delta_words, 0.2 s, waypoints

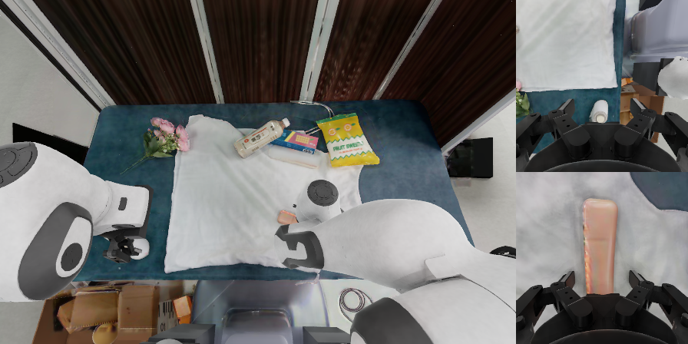R 131 865 195, 0 100 0, -36 0 -93, 85. L -281 566 118, 1 100 -1, 1 -1 -100, 85. Camera 878, -3 91 42, 100 3 0

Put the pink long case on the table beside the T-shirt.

R right 3 down 1 away 2 tipaway 0
